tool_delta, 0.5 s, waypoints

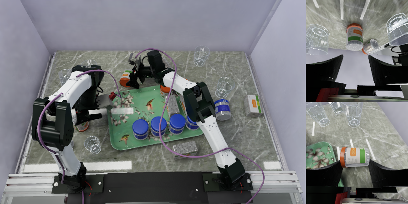R -107 925 702, -92 35 20, 22 1 98, 77. L -314 851 442, -29 95 -14, 34 -3 -94, 86. Camera 962, 2 86 51, 100 -2 0

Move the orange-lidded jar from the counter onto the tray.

R500500500500500500459 L493499493504499501501
